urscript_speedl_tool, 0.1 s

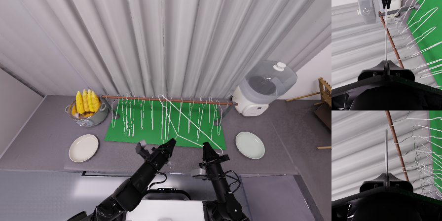R 181 515 140, -16 1 99, -34 94 -6, 2. L 25 457 136, 60 27 75, -35 93 -6, 2. Camera 865, 0 85 53, 100 0 0

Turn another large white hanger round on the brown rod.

speedl(in_tool([-0.012, -0.008, -0.007, 0.04, -0.13, 0.08]), a=5) # right
rq_move(255) # right
speedl(in_tool([0.002, -0.009, -0.009, 0.00, 0.00, 0.00]), a=5) # left
rq_move(133) # left
